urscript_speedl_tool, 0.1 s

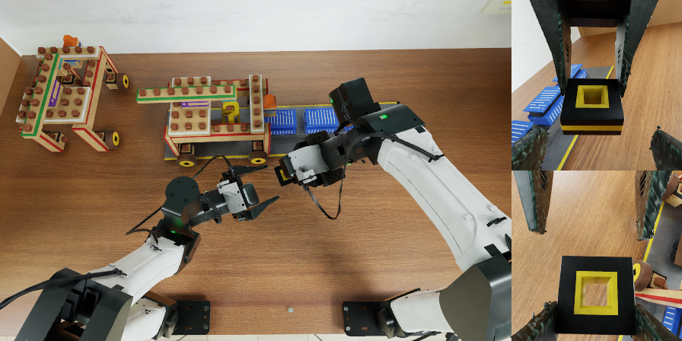R 76 609 235, -62 78 -1, -37 -28 88, 44. L 16 614 206, 91 11 39, 35 27 -90, 65. Camera 785, -1 93 36, 100 1 0

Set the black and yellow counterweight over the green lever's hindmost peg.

speedl(in_tool([0.000, 0.000, -0.005, 0.00, 0.00, 0.00]), a=5) # right
rq_move(255) # right
speedl(in_tool([-0.007, 0.004, 0.053, -0.02, 0.02, 0.00]), a=5) # left
rq_move(77) # left
